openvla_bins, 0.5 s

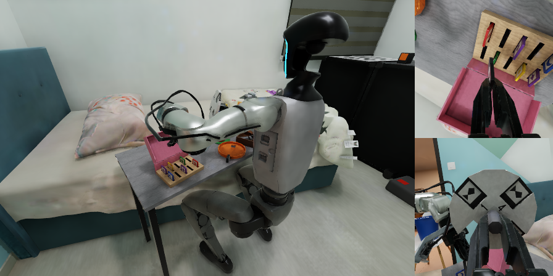R 50 -119 694, -85 -42 -31, -16 -35 92, 15. L -81 35 672, 3 60 80, -54 68 -49, 4. Camera 563, 0 -87 -49

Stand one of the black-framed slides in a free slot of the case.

128 128 128 128 128 128 0 122 131 129 114 127 157 0
